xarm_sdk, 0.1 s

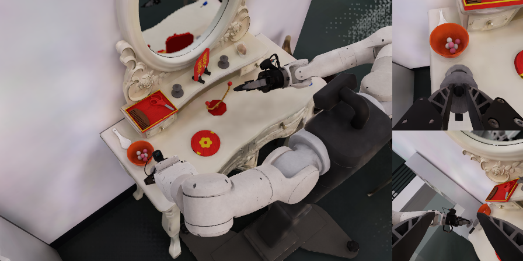R 358 6 410, 32 94 9, 59 -12 -80, 74. L 357 395 229, 49 -9 -86, -18 -98 1, 16. Camera -124 614 1357, 41 -33 -85, -63 -77 0
right.set_servo_cartesian([358.4, 5.8, 410.3, -83.4, -36.5, -22.9])
right.set_gripper_position(765)
left.set_servo_cartesian([356.7, 395.3, 228.7, 179.6, -30.2, -10.0])
left.set_gripper_position(163)

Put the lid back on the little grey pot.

right.set_servo_cartesian([358.5, 5.8, 410.3, -83.4, -36.5, -22.9])
right.set_gripper_position(772)
left.set_servo_cartesian([359.5, 393.9, 226.6, 179.7, -30.3, -10.2])
left.set_gripper_position(0)
